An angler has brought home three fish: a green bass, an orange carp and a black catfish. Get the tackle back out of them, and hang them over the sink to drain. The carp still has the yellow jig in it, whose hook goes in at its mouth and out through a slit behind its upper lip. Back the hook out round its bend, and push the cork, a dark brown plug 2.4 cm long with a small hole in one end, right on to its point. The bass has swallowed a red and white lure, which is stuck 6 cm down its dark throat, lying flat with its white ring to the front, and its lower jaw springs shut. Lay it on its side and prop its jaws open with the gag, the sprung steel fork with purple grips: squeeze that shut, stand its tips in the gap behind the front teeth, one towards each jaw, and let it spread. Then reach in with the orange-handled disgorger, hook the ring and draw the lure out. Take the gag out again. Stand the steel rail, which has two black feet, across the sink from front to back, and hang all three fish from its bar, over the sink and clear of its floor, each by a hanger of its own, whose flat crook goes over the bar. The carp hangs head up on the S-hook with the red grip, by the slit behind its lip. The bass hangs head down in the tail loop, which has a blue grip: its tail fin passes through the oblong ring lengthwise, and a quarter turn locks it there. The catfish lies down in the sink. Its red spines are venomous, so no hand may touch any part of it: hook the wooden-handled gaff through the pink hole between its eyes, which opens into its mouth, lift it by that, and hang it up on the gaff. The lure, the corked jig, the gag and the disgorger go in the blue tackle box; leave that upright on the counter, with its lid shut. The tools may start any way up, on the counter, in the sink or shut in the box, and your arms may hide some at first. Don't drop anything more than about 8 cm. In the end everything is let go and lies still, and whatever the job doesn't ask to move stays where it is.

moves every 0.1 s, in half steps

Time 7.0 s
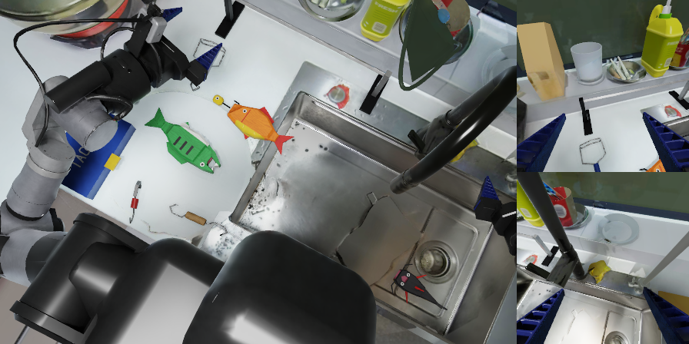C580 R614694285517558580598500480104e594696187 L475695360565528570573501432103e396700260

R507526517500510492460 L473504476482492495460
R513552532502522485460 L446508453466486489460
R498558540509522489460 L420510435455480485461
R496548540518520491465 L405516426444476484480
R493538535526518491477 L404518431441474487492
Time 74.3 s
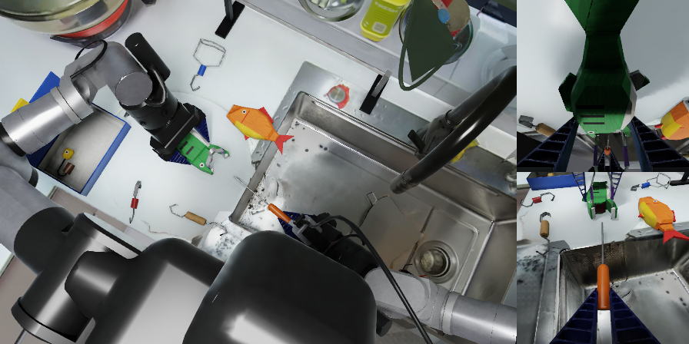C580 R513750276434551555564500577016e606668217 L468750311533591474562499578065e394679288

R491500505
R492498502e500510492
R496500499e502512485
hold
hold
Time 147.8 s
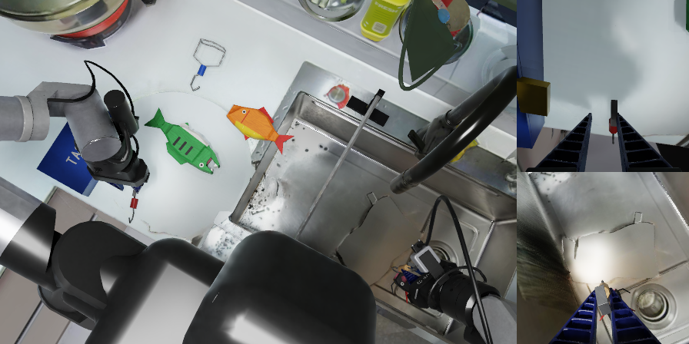C580 R586768247464587534579508561017e609654181 L429751290500598479599497483034e391634288

L477500500
L487486497
L496472493
L505476486
L505488480
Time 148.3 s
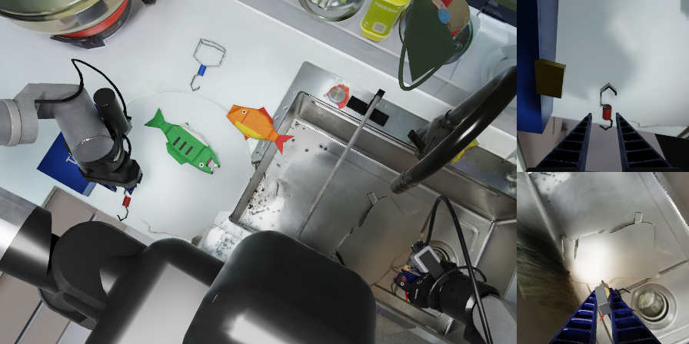C580 R586768247464587534579508561017e609654181 L427747288500598479599497484034e389631284

L502494479
L501496487
L499498488
L500498485
L500498484
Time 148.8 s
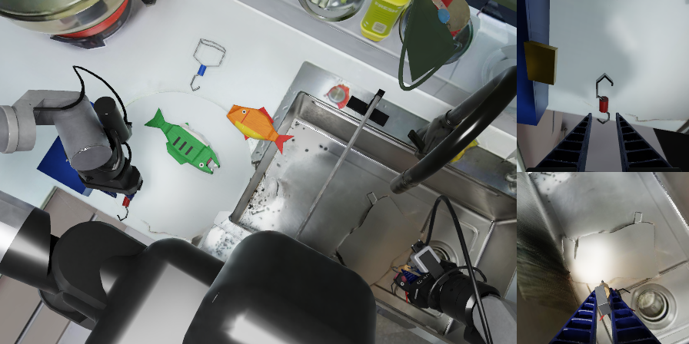C580 R586768247464587534579508561017e609654181 L428746285500598479599497483034e388630282

L500498484
L500498484
L501498487
L498498494
hold
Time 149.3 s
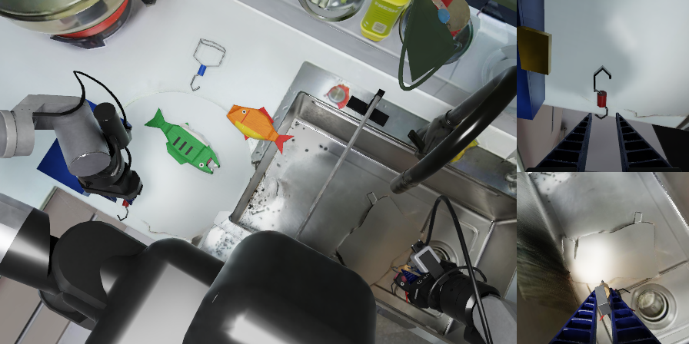C580 R586768247464587534579508561017e609654181 L428746282500598479599497484034e388630281

hold
hold
L496504501492502488490
L493506506487506476490
L486508516487504476494
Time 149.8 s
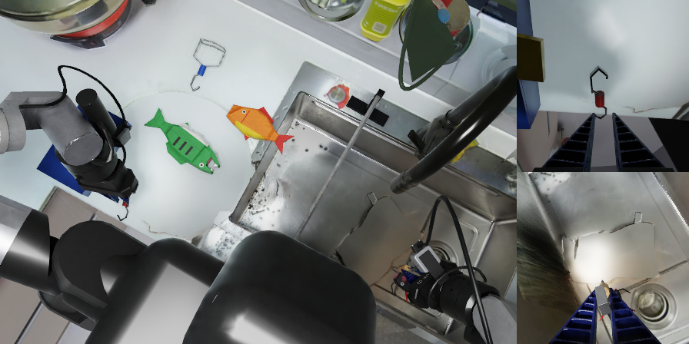C580 R586768247464587534579508561017e609654181 L428746282511595472597483480024e387630280

L488506516486504479500
L492514508493502489500
L496520501
L502518493
L499510496
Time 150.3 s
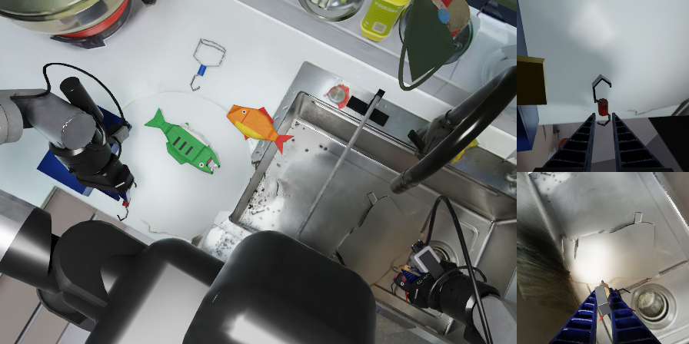C580 R586768247464587534579508561017e609654181 L427749283517593468595476479024e388631283

L499508496
L501512496e508502514
L500514494e508504514
L501508496
L500506500
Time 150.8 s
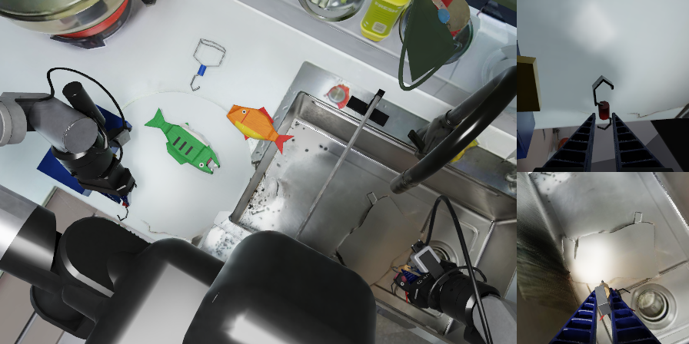C580 R586768247464587534579508561017e609654181 L427752282517593468595476480024e389632284

L502506499
L500506500500500500476
L499502498498500501476
L500502500498500501486
L500502500500500500487
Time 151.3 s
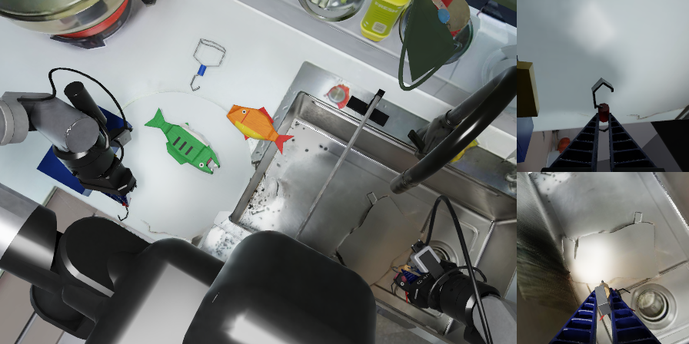C580 R586768247464587534579508561017e609654181 L428752282517593467595476480014e389632284

L500502500500500500487
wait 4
L501466504502494499490
L505432509504488499490
L515416531513464494490
L523416546518444491490
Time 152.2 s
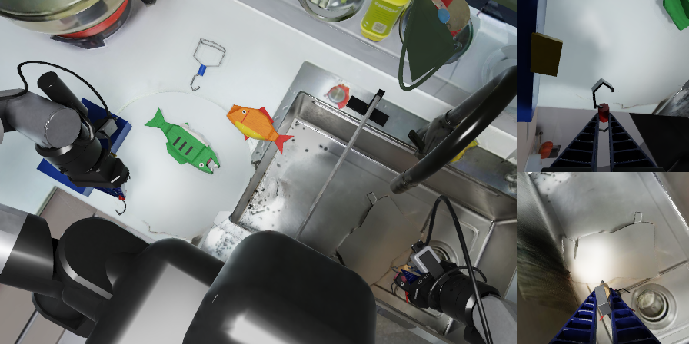C580 R586768247464587534579508561017e609654181 L429739286525594476597474498014e387623273

L527422553517436495490
L533430553514436498490
L544442556509438502490
L551452559506436507490
L564472561502440514490
